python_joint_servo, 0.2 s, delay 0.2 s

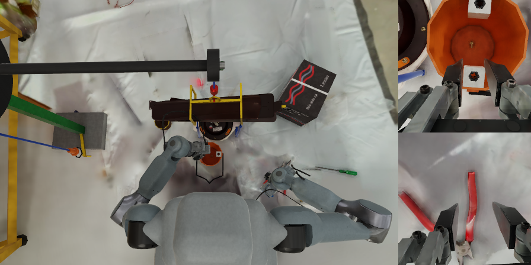R joints -62 25 -32 111 -53 -6 -53, 153 -289 86, 0 0 -100, 66 75 0, 40. L joints 63 -63 0 -109 47 38 79, 293 59 172, 3 -34 -94, -100 -7 0, 23. Camera 127 -7 1591, 19 7 -98, 1 -100 -6
right.servo_j([-1.082, 0.435, -0.564, 1.940, -0.921, -0.108, -0.928])
right.gripper.move(0.040)
left.servo_j([1.103, -1.104, 0.001, -1.910, 0.812, 0.669, 1.381])
left.gripper.move(0.023)

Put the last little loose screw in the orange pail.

left.servo_j([1.320, -1.119, -0.249, -1.978, 0.675, 0.670, 1.198])
left.gripper.move(0.024)
